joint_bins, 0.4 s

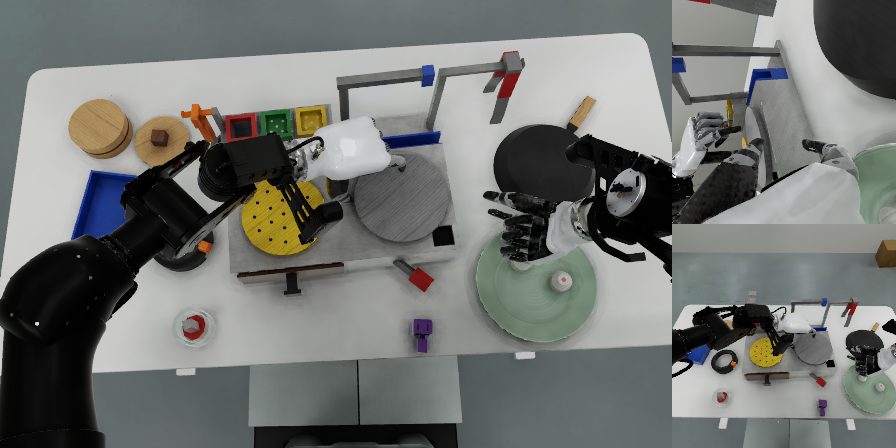R joints 80 -47 -15 85 51 -29 -40, 414 -220 69, 54 73 -41, -25 -32 -91, 38, tips 0 120 195, 1 176 211, -15 120 159, -37 126 155, -58 132 150. L joints -75 7 2 -48 101 2 -27, 451 -51 87, -9 -32 -94, 38 -89 26, 79, tips 3 84 197, 4 190 208, 18 115 159, 40 119 155, 62 123 151. Camera 146 -8 861, 30 2 -95, -5 -100 -4

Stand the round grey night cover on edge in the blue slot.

128 128 128 128 128 128 128 96 128 128 128 128 128 128 128 128 128 128 128 128 128 128 128 125 109 127 144 127 124 130 212 128 128 128 128 128 128 128 128 128 128 128 128 128 128 128
